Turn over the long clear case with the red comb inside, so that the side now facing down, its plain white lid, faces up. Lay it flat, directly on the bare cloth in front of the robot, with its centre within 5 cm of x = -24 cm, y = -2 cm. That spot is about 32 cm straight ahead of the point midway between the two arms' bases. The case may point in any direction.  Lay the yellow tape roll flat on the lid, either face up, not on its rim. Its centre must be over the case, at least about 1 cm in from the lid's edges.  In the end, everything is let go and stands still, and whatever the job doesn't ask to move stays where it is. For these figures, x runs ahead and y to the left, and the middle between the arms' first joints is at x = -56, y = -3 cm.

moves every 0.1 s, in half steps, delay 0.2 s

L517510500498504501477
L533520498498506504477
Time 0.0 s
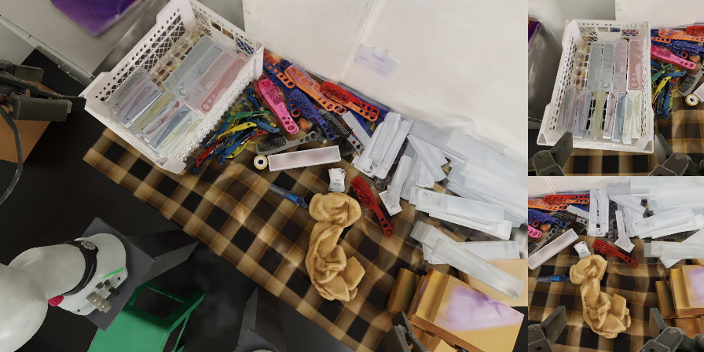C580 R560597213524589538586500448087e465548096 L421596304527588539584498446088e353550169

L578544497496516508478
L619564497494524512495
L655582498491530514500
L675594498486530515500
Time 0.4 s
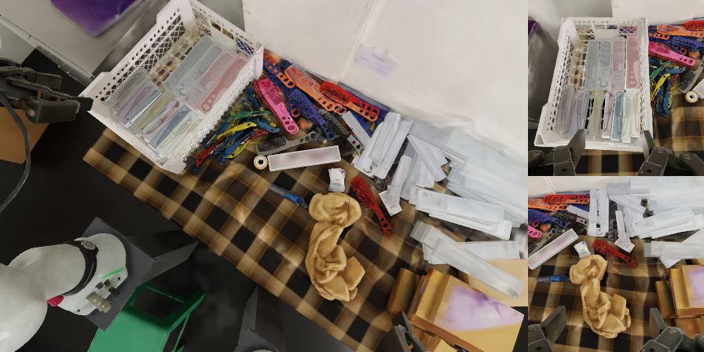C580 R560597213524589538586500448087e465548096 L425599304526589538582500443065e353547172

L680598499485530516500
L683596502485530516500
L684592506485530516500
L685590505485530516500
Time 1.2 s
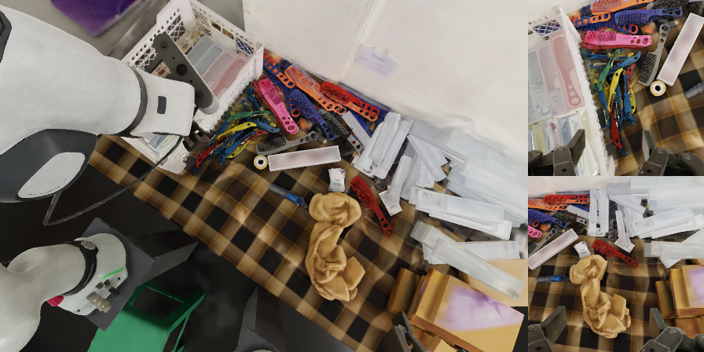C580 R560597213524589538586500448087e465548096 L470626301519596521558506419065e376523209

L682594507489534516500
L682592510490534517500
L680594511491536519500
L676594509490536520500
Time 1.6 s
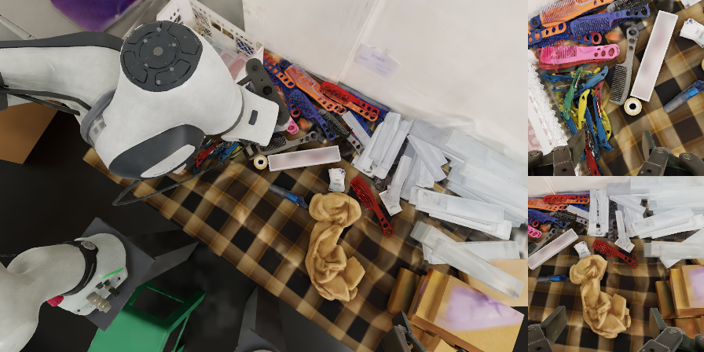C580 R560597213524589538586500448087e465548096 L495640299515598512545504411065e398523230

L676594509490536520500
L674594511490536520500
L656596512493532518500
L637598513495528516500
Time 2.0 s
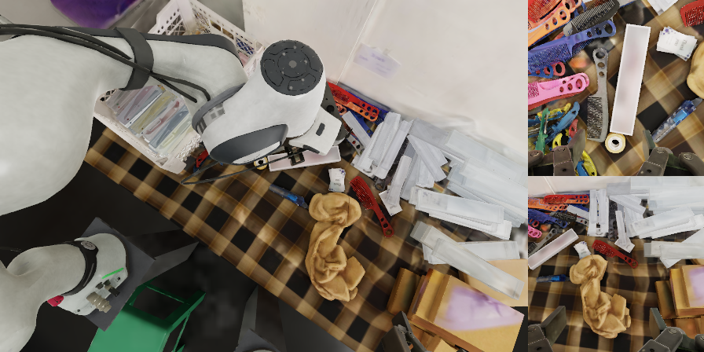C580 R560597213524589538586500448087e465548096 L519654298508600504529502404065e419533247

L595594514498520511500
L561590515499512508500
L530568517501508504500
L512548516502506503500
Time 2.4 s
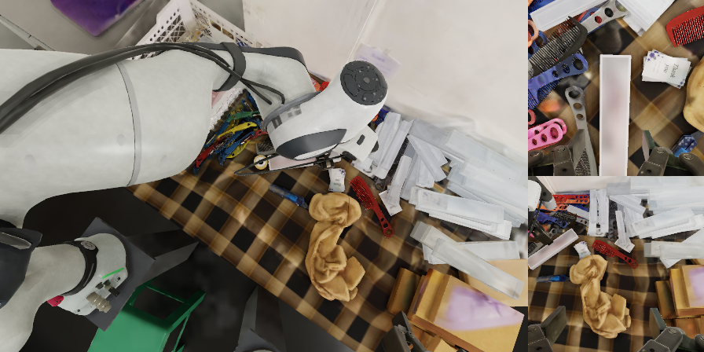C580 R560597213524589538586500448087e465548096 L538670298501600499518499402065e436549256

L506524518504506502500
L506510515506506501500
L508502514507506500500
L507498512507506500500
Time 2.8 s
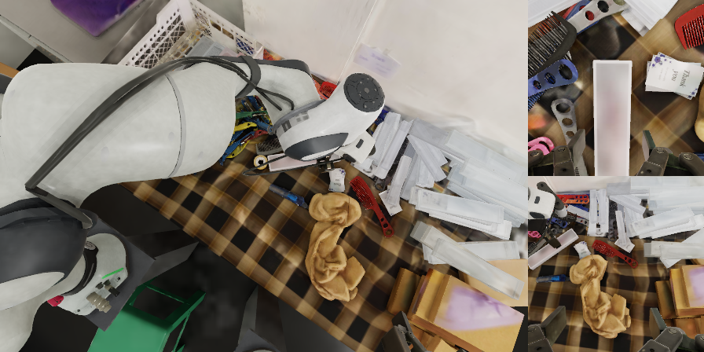C580 R560597213524589538586500448087e465548096 L539679298499600497517497402065e440556259

L508498511507506500500
L508498511507504500500
L508498511506504498500
L508498511506504498500
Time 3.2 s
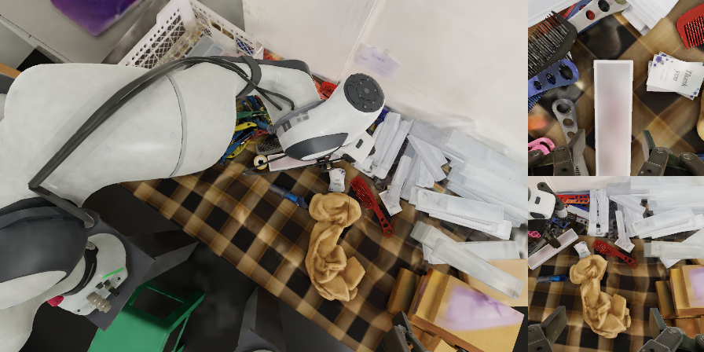C580 R560597213524589538586500448087e465548096 L539679298499600498517498401065e440557260

L508498511504504499500
L506500511506504501500
L506500511506504501500
L506500511506504501500
L507498510506504501500
L507498510506504501500
L506498508504504499500
L506500508
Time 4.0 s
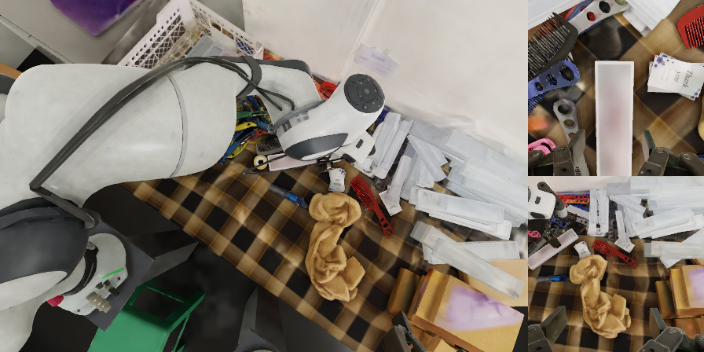C580 R560597213524589538586500448087e465548096 L539679299499600498517498401065e441557259

L503500508
L503500508
L503500508
L505500506
L505500506
L505500506
L505500506
L505500506
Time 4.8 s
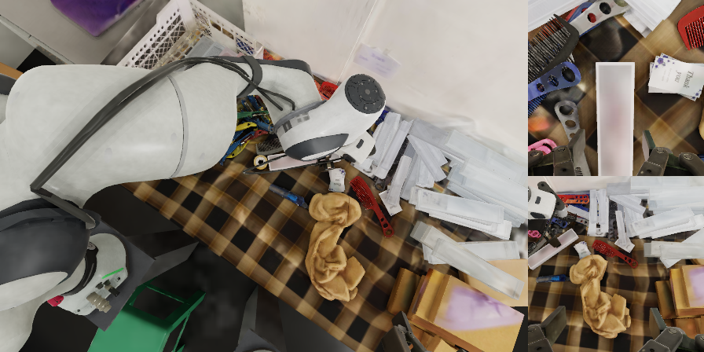C580 R560597213524589538586500448087e465548096 L540679299499600499516499401065e441557259

L505500504
hold
hold
hold
hold
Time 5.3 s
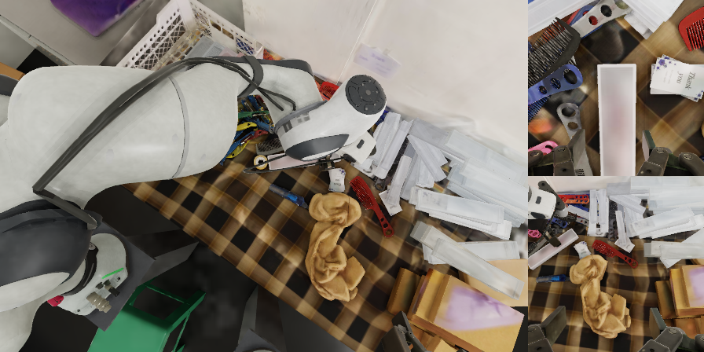C580 R560597213524589538586500448087e465548096 L540679300500600500515500401065e441557259

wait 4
L499508498
L499516496500504500500
L501536494
L500550493500506500500
L500554493
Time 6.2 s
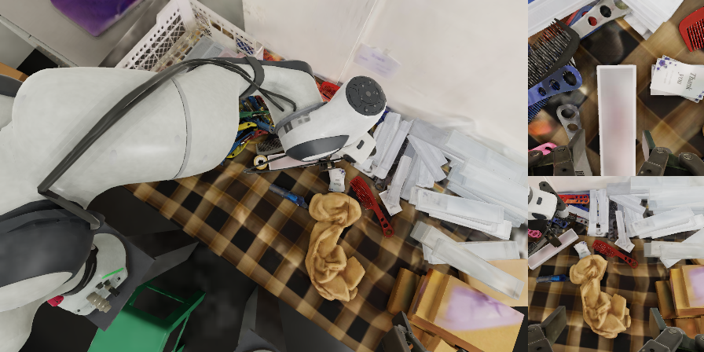C580 R560597213524589538586500448087e465548096 L540680300500600500514500401065e441558259

L499550496
L499536498
L500520500
L501506502
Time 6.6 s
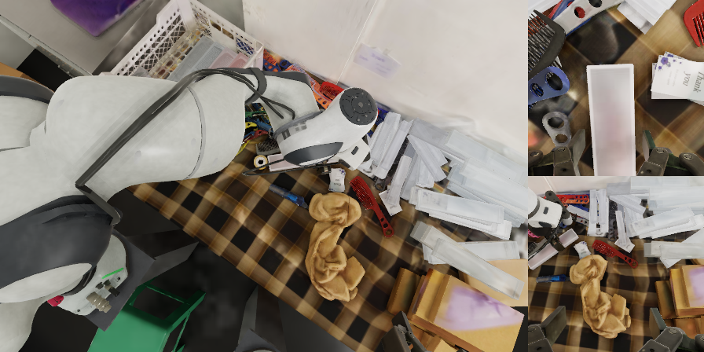C580 R560597213524589538586500448087e465548096 L540688299500600500512500401065e443561260

hold
hold
hold
hold
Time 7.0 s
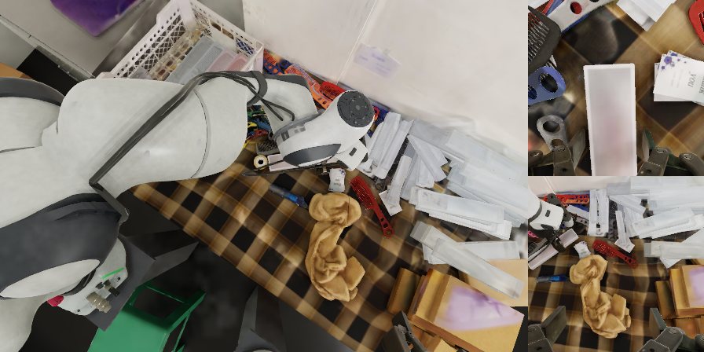C580 R560597213524589538586500448087e465548096 L540690299500600500512500401065e444562261

hold
hold
R494502502502500506500 L497500500500500500460
R491506504506500511500 L497500500500500500460
R476514511511500524500 L499500498500500500460
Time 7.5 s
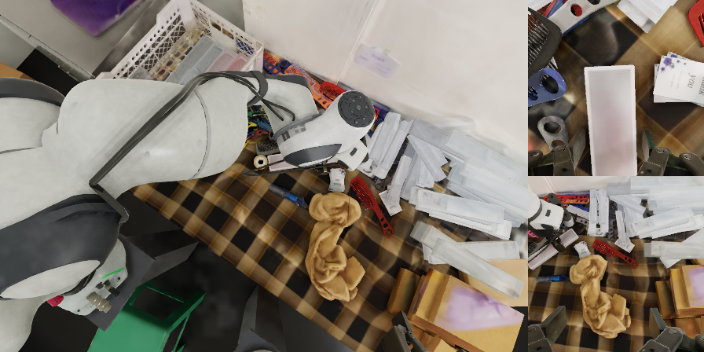C580 R560597213524589538586500448087e466548096 L541690299500600500512500401064e444562261

R463520517517502537500 L499500498500500500460
R451524524520500547500 L499496498500500500460
R445526526524500552500 L499492498500500500460
R443526527525500554500 L499468498
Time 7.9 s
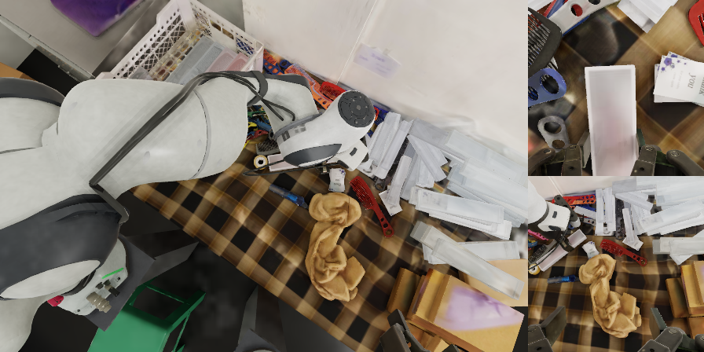C580 R557599214515589543584511447087e467548095 L541690299500600500512500401049e444562261

R443526527525500554500 L499446498
R443526527525498554500 L493418490492498499490
R442524526525498554500 L486398481483494497490
R442524526525498554500 L476394461465488493490
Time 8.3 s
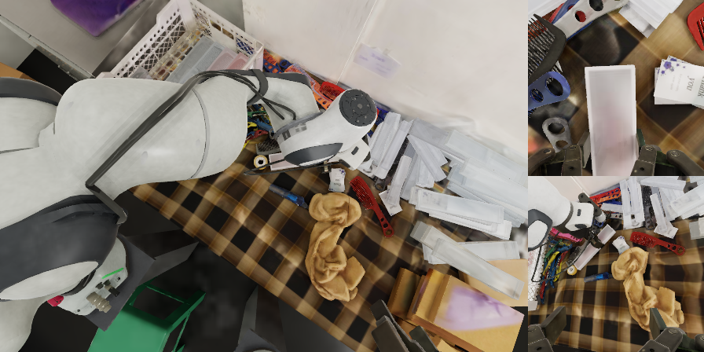C580 R550604218493584553577538449087e474547092 L542687300501600501512501401049e443561260

R442522526525498554500 L470398445449484488490
R443522527526498553500 L461406437438480484490
R445522526526498553500 L456414433433478483490
R446522528525498551500e551490495 L455418429433478483490
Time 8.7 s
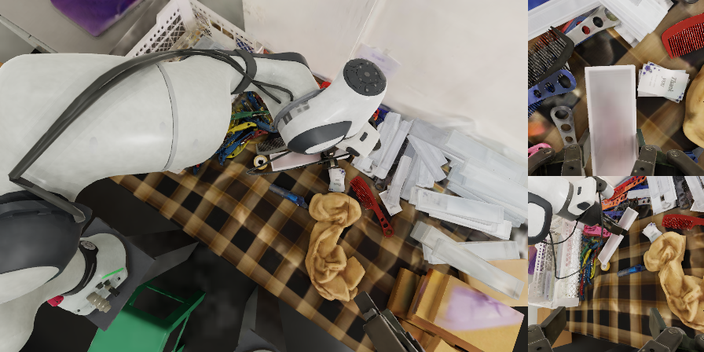C580 R542608221472573563562563454087e481547089 L542673297505599488516488402049e438555261

R447520526525500551500e552488499 L457416425431478481490
R450522527525500551500 L462414421433478480490
R452524526525502551500 L465410419433478480490
R452524526525502551500 L465406422433478480490
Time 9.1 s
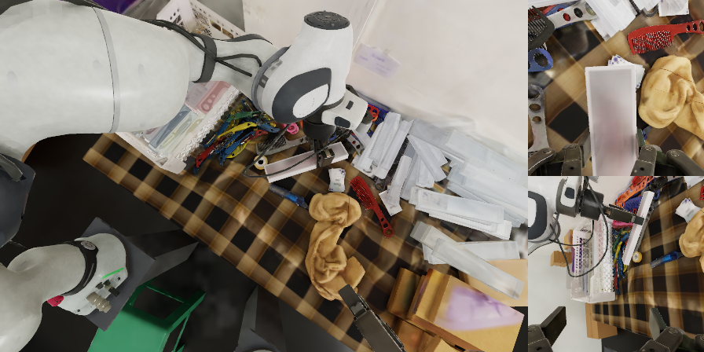C580 R535611224455554571543583463087e489546088 L537663290516590459525456414049e429551267

R451522528525502551500 L465404422433478480490
R453522527527502550500 L467402425435478479490
R454524529524502549500e604474533 L465402426435478479490
R454526529523502548500e609470544 L467402428435478479490
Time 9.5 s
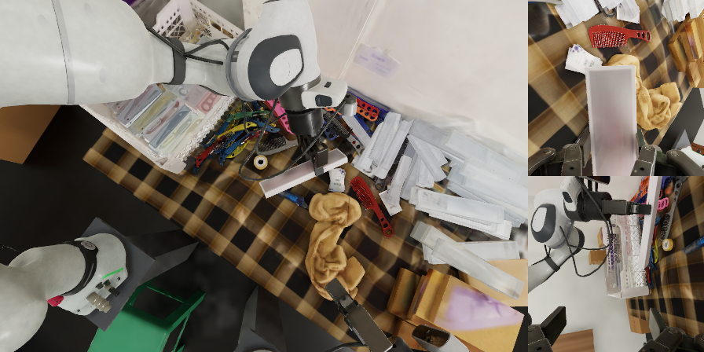C580 R527615227444531577518595474087e499545088 L533652282530571436528429435049e421548271

R454526529520502545500 L467400428435476479490
R453522537515500534500 L468398429435476479490
R452514546512500523500 L469398431437476479490
R455504550507500512500 L469398434437476479490
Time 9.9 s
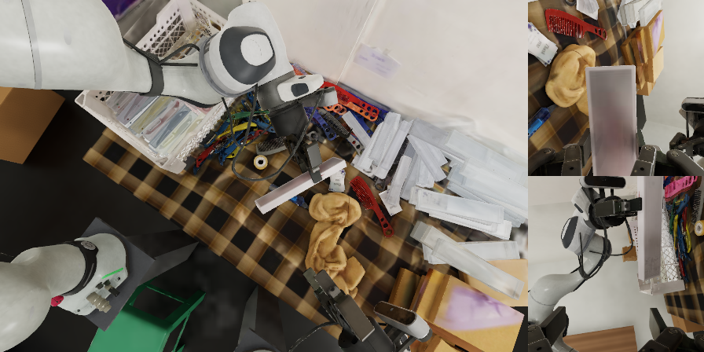C580 R521618232440508580494599486087e515543092 L530641273543544421526410464049e413547274

R462500550e558486544 L469400438440476480490
R479498538e533486535 L472414449451478484490
R489498526 L478428459460482487490
R499500516 L484444472476488491490
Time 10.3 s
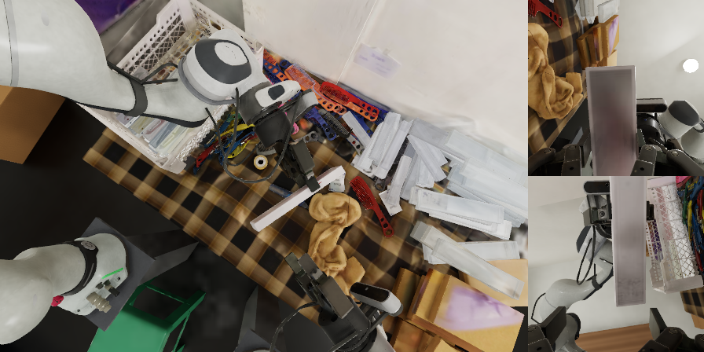C580 R513619238439500580485598489087e527542098 L527630265554514417519402496049e407545276

R503500510 L490454483485490493490
R503500508 L494460489491492494490
R503500508 L497462492494494495490
R502500506 L497464492495494494490
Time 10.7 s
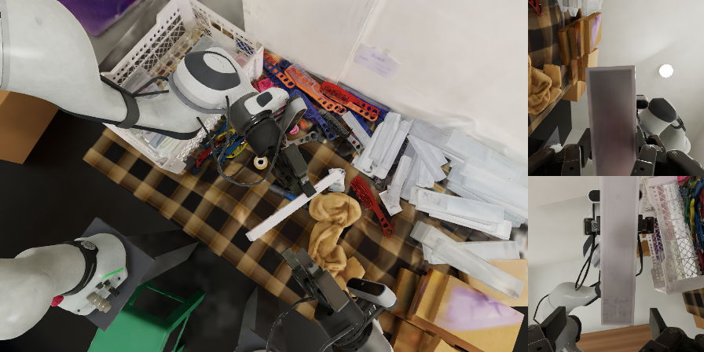C580 R512619240440500580485598489087e529541100 L525627262558503418517402508049e405545276

R501500504 L497464492496494495490
R501500504 L497466492496494495490
R501500504 L497466492495494496490
R501500504 L497466492495494496490
R501500504 L497466492495494496490
R501502504 L497466492495494496490
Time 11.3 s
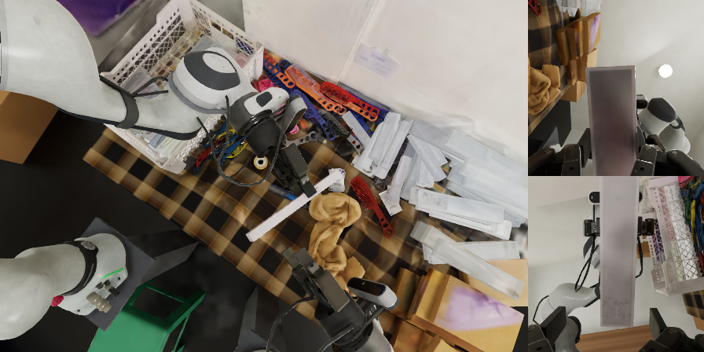C580 R512619240440500580485598489087e529541100 L525626262558503418516402508049e405544276

L497466492495494496490
L497466492495494496490
L494472492496496495490
L494482495
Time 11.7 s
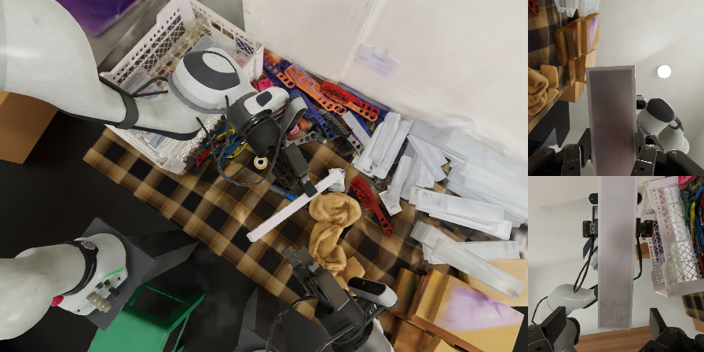C580 R513619240440500580486598489087e529540101 L525625262558502419516402509049e404544276

L494492499
L498496501
hold
hold
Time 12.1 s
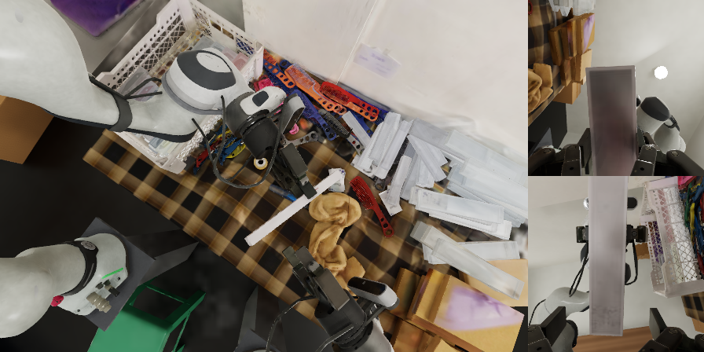C580 R513619241440500580486598489087e529540101 L524623261559501419515402509049e403542274

L503496500
hold
hold
hold
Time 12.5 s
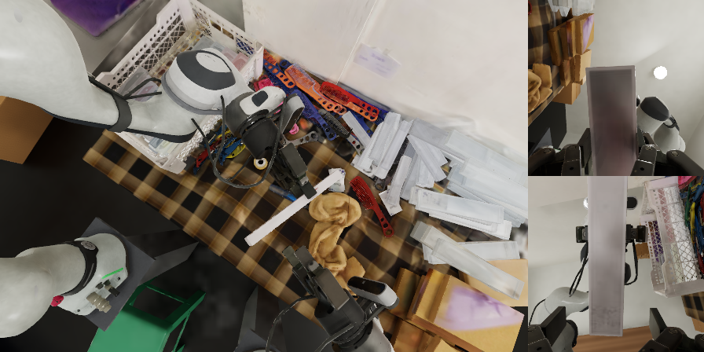C580 R512619241440500580486598489087e529540101 L524622261559501420514402510049e403542274

hold
R495498506
R490496513
R474494529 L500500500
R462494543
R455492550
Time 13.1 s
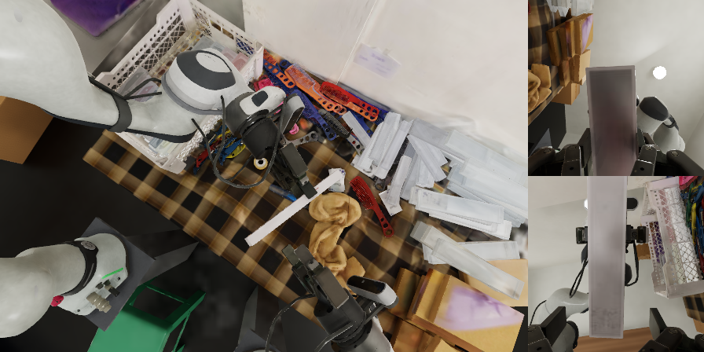C580 R512619242441500581485598490087e530540102 L524622261559500420514401510049e403542274

R454492552 L500502500
R464494542
R477496532e523490538
R489498518502500499460e509490526
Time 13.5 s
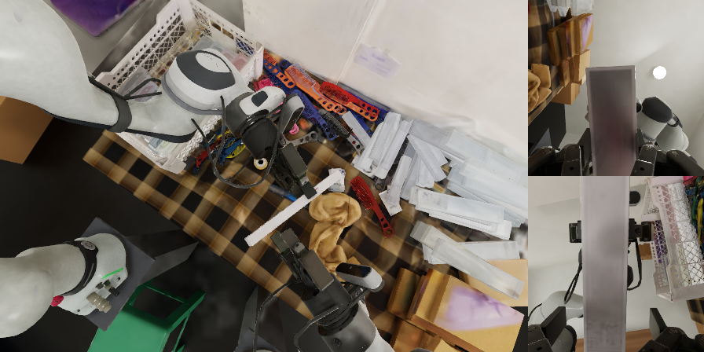C580 R506618249441500581485598489087e536540107 L524622261559500420514401510048e403542274

R499500508502502499460
R504500502502502499460
R504496499501500502460
R502494499501500502460
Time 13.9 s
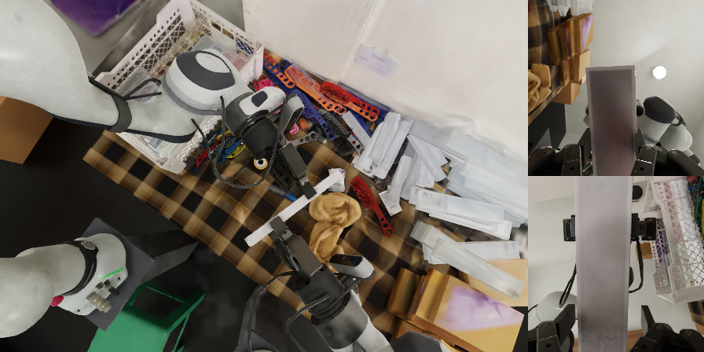C580 R503618252440500580486599490064e539539111 L524622261559500420514401510048e403542274

R503498498500500500460
R503498498500500500460 L502498499500500503522
R503498498500500500460 L502498499500500503522
R504498495 L498498501500500503522
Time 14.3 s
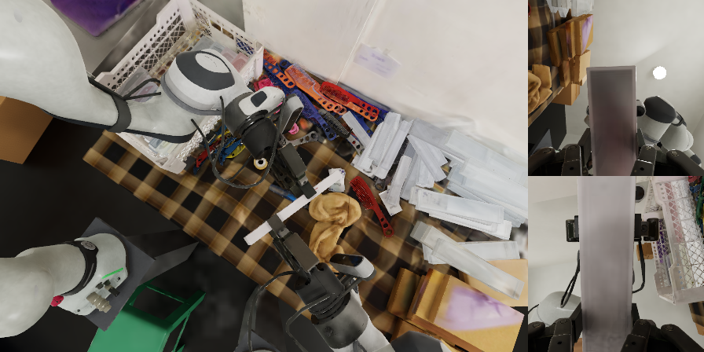C580 R503618252440500580486599490049e539539111 L524622261560500420513401510048e403542274

R505498494 L496498505500500503515
R509500488 L480502527502500506500
R511502482499498498490 L467502549504498509500
R507520475496492488490 L443508584514494522500
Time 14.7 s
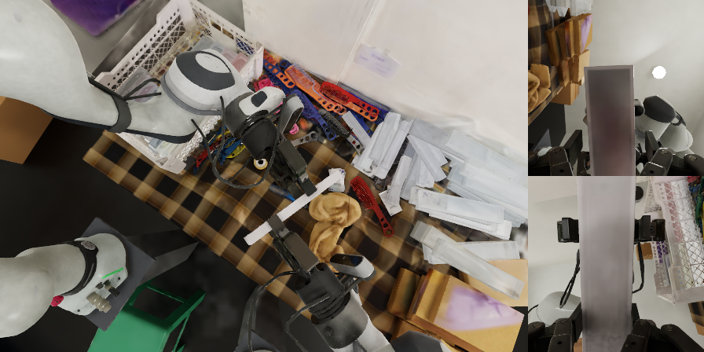C580 R503618252441500580486599490049e538538111 L524622261560500420513401510070e403542274

R499536468492484476490 L422512613523492535500
R485556469487476465490 L404514633534490547500
R475574473481470454490 L395512640542488556500
R468584477478466449490e458452561 L393510641545486561500
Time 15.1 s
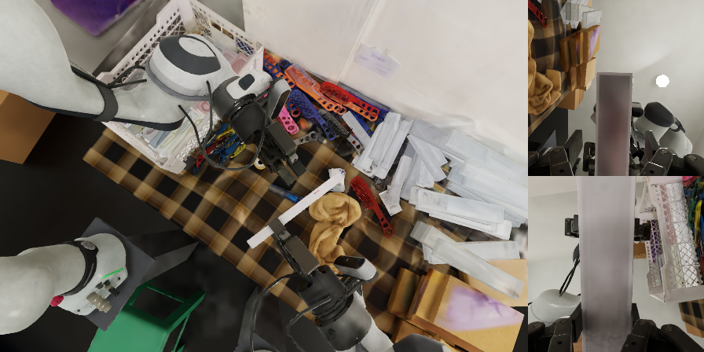C580 R504621250438505579494599489049e537537112 L518623273564506423519402508070e399540272

R467590479475464446490e456450572 L396512642546484563500
R470594480474464445490 L409524627546482563500
R472598479474464445490 L423534614546482563500
R473596480474466445490 L449556572545482561495
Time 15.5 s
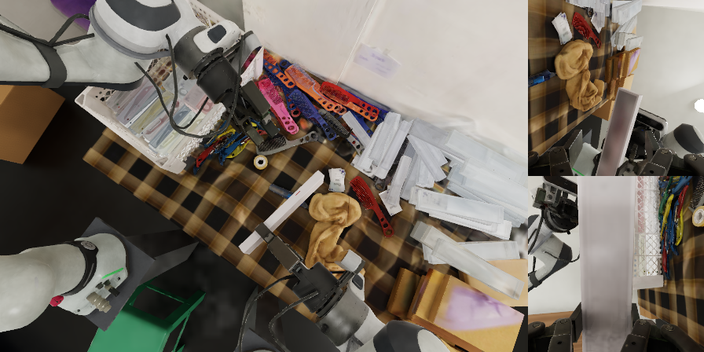C580 R499632247432528567522596483049e532532118 L503624293564536432544410494070e396533263

R473594483475466446490 L472572540545482561495
R474586485475466446490 L492588506545482561495
R478582487476466443490 L499594486545482561500
R484572489476466443490 L502594479547480560500
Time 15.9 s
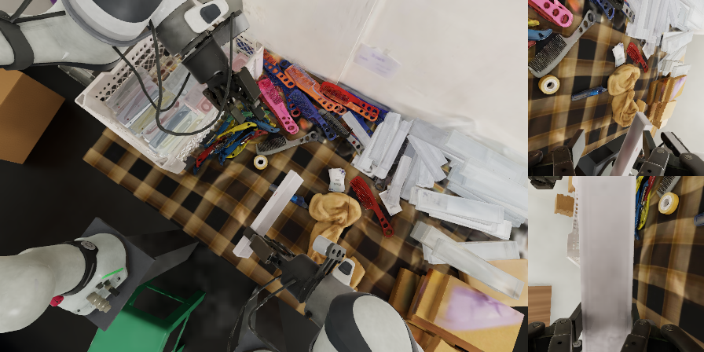C580 R494646244433554551551583479049e526527129 L496632304555564447568428483065e396529255

R490562493477468442490 L499588481548480559500
R494554495478468444490 L499584486548480559500
R496550498478470444490 L502580489549480556500
R496548498478470444490 L507576492548482552500
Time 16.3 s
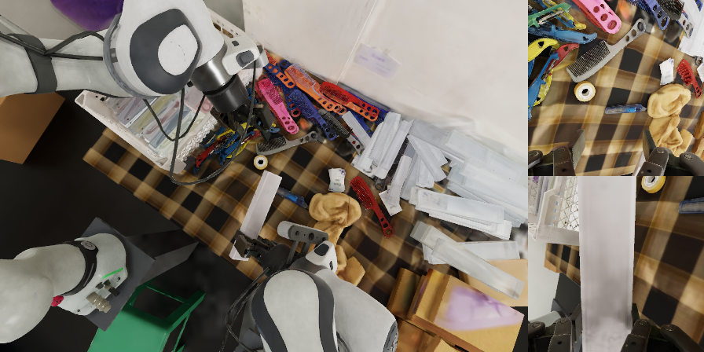C580 R489657242444576533576563484049e519523140 L497648299536587466587456479065e401527249

R502546499480472443490 L515578494546482548500
R504546499481472444490 L520586500539484539500
R510546500483472443490 L525594507531488529500
R511548502482474446490 L525592517522492516500
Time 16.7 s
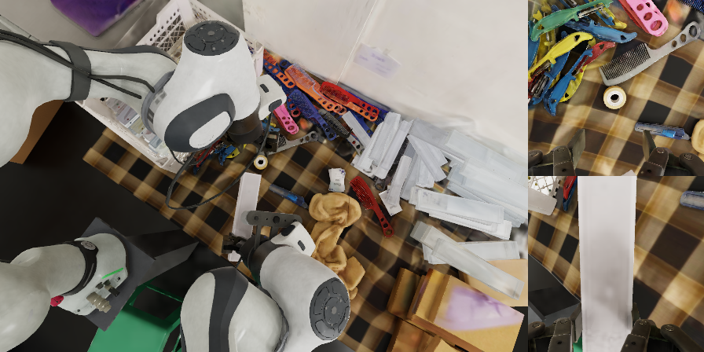C580 R486665240464592515593537494049e510521148 L495660294510599488598488482065e406528248

R512548506485476446490 L526586525515496507500
R512554509489482458490 L525566531511498502500
R514560512492488469490 L525546534509500498500
R518558514497496482490 L525526531509500498500
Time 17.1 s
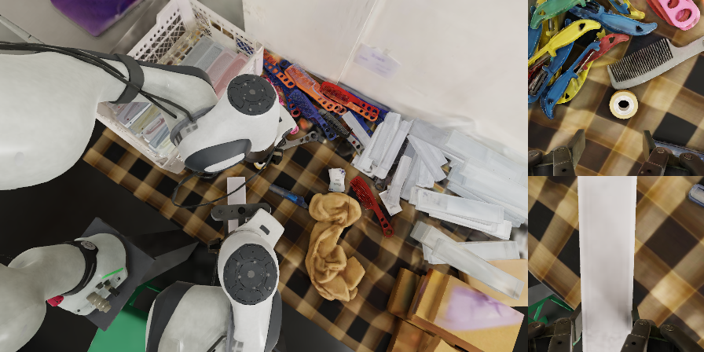C580 R484672238489599503599510509049e502522157 L495673291499600496599500486065e413532253

R525554517499502488490 L526514528510502497500
R525540517502504493490 L526504525512502499500
R522526516502504496490 L526500525513502498500
R516510515 L525498524510502497500
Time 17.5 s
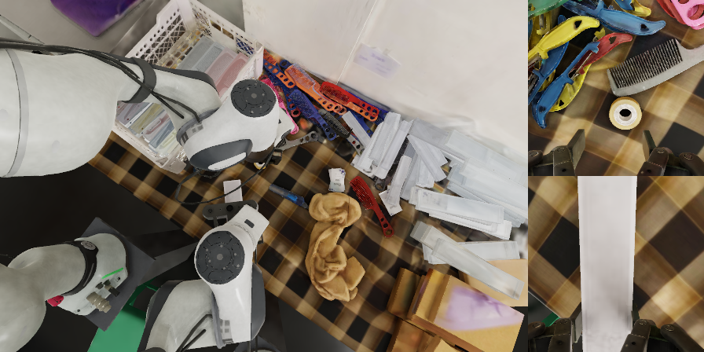C580 R484682237498600499599502513049e497524167 L495679292499600495599501486065e415535257

R513498515 L525498524510502497500
R512492516 L525498524510502497500
R513488515504504499490 L523498525510502497500
R512488513504504499490 L523498525510502497500
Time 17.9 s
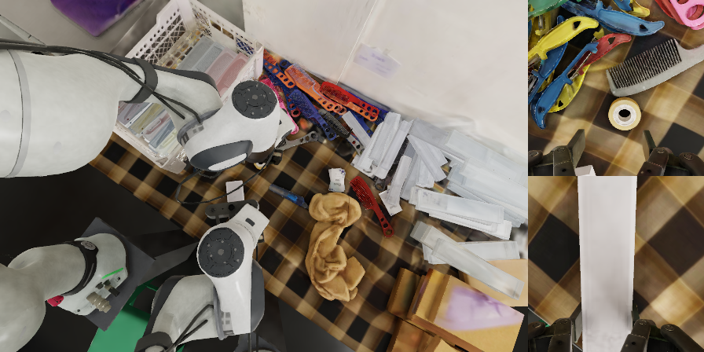C580 R484685238500600498599501513049e495525172 L495679292499600495599501486065e416535257

R514490512 L523498525510502497500
R514490512 L524498522510502497500
R514490512 L524498522510502497500
R514490512 L521500519509500498500
R514490512 L517502517507500500500
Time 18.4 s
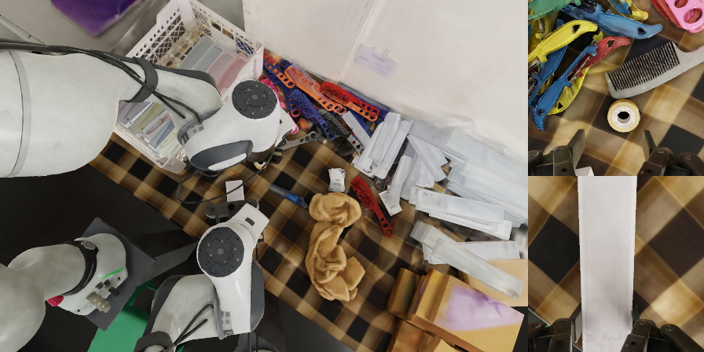C580 R484685238500600498599501513049e495525172 L496679293499600496599500486065e416535257

R512490509 L516502515507500500500
R509492506 L515502517507502500500
R504492502 L515502514506502498500
R500492500 L515502514506502498500
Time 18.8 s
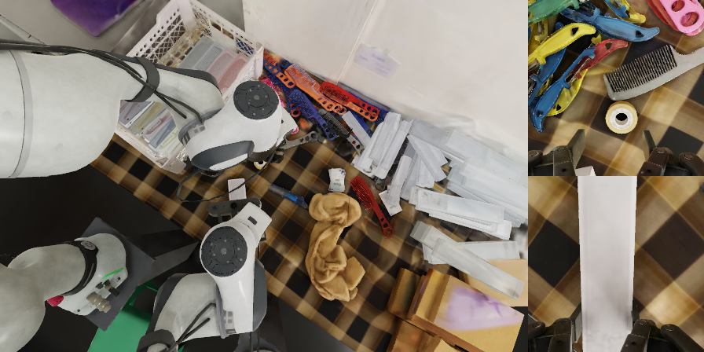C580 R486685239500600499599500512049e496525172 L497678294499600497599501486065e416536256

R500492500 L515502514506500498500
R500492500 L515502514506500498500
R500492500 L515502514506500498500
R500494500 L515502514506502498500
R500494500 L515502514506502498500
R500494497 L513502510
R500494497 L510502510
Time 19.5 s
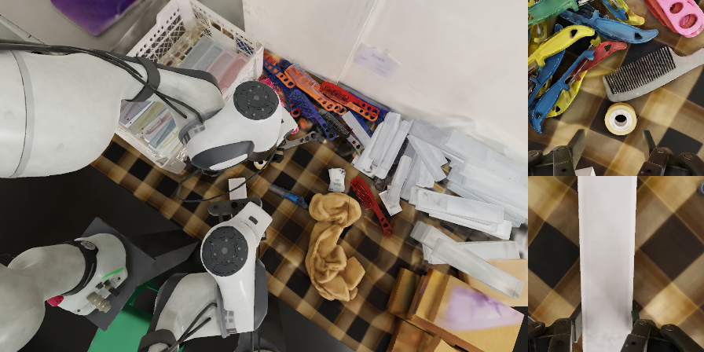C580 R486685239500600500599500512049e496525172 L497679294500600498599500486065e416536256

R500494497 L510500510
R500494497 L510500510
R500494497 L510500510
R500494497 L509500508
R500494497 L509500508
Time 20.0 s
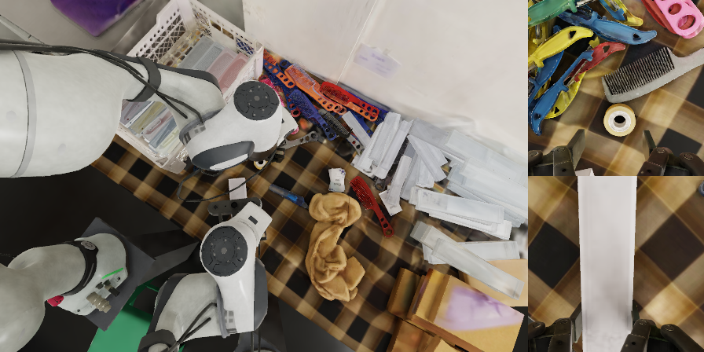C580 R486685239500600500599500512049e496525172 L497679294500600498599500486065e416536257

R500494497 L508500507
R500494497 L508500507
R500494497 L506502505
R499496496 L506502505
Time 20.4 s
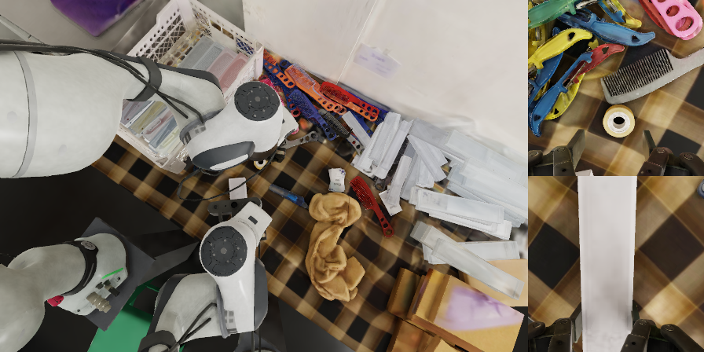C580 R486684240500600500599500512049e496525172 L498679295500600499599500485065e417536257

R500498493 L505502504
R500500493 L504500505
R501502492 L504500505
R500502493 L502500503
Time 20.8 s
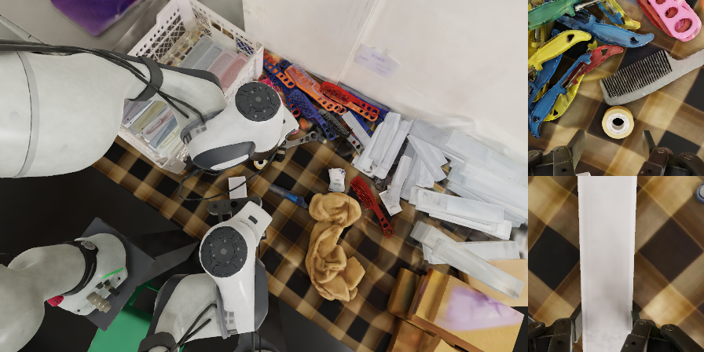C580 R486684240500600501599500512049e496525171 L498679295500600499599500485065e417536257

R500506493 L504508502
R500510493 L506518501
R500520493 L506536498
R500530493 L508552497
R501536494 L508556497
R500540497 L507552500
R502540499 L507538502
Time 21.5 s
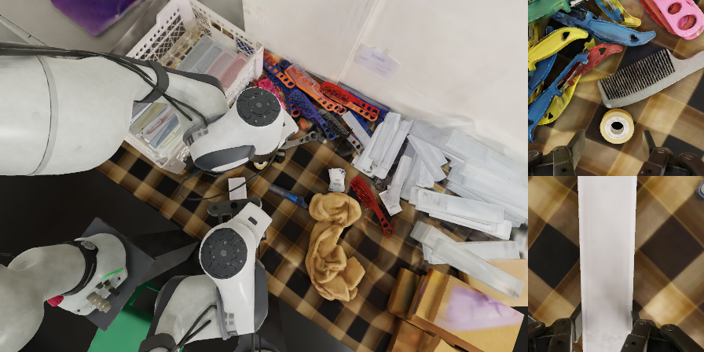C580 R486684240500600501599500512049e496525171 L498683295500600500599500485065e419538258

R500536500 L506522505
R500530500 L506508505
R500524503 L505500506
R500522503 L504496505
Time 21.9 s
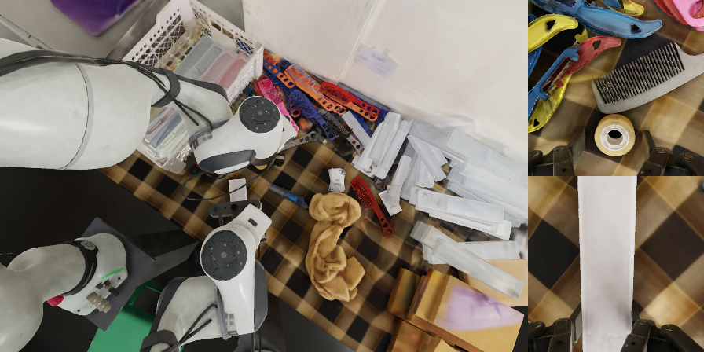C580 R486686239500600501599499512049e495526173 L498690294500600499599500485065e422541261

R500520503 L504496505
R500520503 L502498503
R500520503 L502498503
R500520503
R500520503
R501520504 L502498503
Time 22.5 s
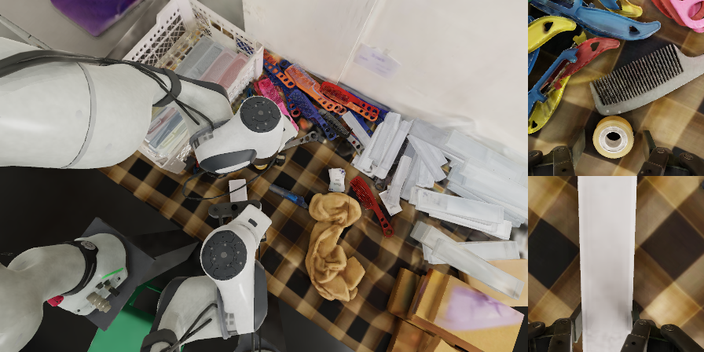C580 R486687239500600501599499512049e495526174 L499690294500600499599500485065e422541261

R501516504
R500510507
R498504507
R498500507
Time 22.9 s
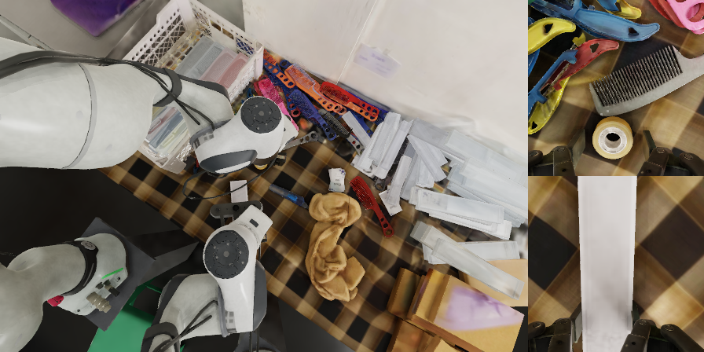C580 R486689238500600500599500511049e494527176 L499689295500600499599500485065e422541261

R498500507
R498500507
R498500507
R496500505
R496500505
R498500504
